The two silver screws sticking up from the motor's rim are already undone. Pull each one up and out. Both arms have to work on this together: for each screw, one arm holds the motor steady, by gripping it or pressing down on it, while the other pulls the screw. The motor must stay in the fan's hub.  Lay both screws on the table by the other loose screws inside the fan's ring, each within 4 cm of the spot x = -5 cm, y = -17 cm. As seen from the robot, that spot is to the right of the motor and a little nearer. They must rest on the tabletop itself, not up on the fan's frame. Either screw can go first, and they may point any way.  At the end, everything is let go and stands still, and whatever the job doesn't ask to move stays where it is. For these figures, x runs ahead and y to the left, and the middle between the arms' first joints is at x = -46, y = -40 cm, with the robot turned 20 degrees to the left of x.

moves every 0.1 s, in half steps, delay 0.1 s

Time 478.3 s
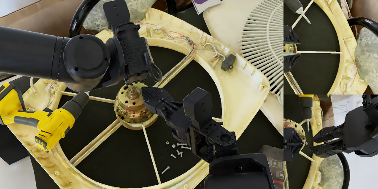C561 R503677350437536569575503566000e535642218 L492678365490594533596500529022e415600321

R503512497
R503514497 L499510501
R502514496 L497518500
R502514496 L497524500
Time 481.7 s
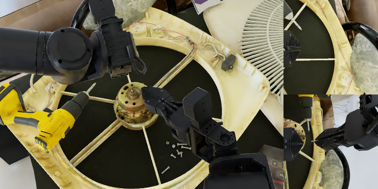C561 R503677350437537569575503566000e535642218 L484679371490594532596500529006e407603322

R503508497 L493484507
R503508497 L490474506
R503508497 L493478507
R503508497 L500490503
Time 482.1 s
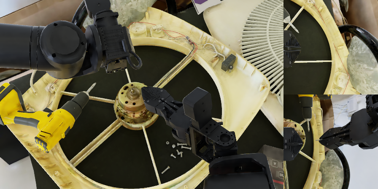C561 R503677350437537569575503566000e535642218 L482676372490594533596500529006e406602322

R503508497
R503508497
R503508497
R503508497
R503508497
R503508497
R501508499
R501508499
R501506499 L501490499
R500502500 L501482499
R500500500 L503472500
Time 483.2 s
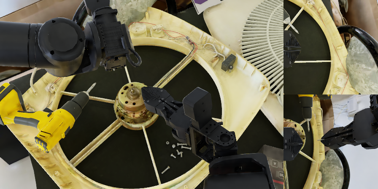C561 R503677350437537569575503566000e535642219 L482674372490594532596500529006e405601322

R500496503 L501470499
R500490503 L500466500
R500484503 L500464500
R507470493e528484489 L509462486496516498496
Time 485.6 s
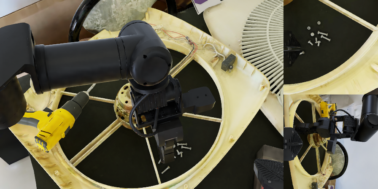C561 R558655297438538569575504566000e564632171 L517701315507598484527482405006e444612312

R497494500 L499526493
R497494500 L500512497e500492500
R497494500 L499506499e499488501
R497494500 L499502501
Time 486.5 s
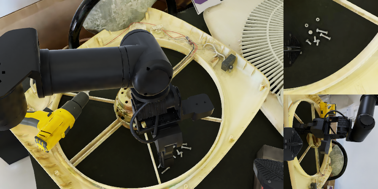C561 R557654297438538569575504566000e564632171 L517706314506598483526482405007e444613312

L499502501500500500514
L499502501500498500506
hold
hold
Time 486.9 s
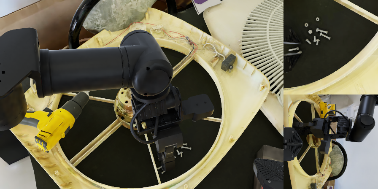C561 R557654297438537569575504566000e564632171 L518706314506598484527483405022e444613312

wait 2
L499496501
L499490501
L498472504
L500454508
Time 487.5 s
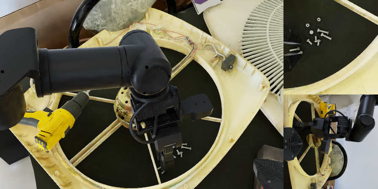C561 R557654297438537569575504566000e564632171 L517704313506598483527482405022e444611312

L499430514e497446503
L498416518e497436503
L494396529
L493384525
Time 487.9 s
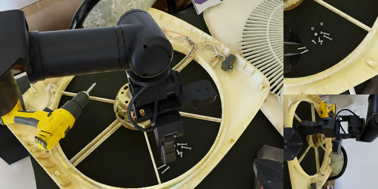C561 R557654297438537569575504566000e564632171 L516688316506598483527482405022e443602312

L499390520
L504404510
L504428504e508442482
L502446506e507446483
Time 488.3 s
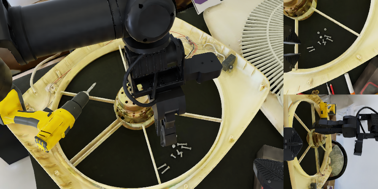C561 R557654297438537569575504566000e564632171 L516669317507598482527481406022e444592311

L498472510
L497490505
hold
hold
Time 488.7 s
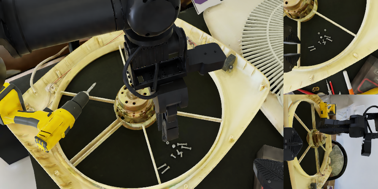C561 R557654297438537569575504566000e564632171 L515666318506598483527482405022e444587309

hold
hold
hold
hold
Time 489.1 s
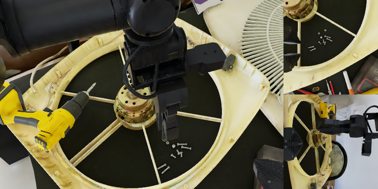C561 R557654297438537569575504566000e564632171 L515666318507598483527482405022e444587309

hold
hold
hold
hold
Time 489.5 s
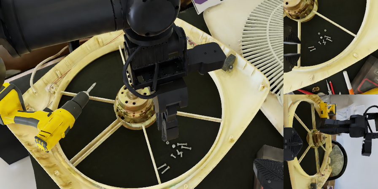C561 R557654297438537569575504566000e564632171 L515666318507598484527482405022e444587309

hold
hold
hold
hold
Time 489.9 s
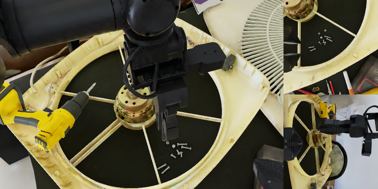C561 R557654297438537569575504566000e564632171 L515666318507598484527482405022e444587309

done
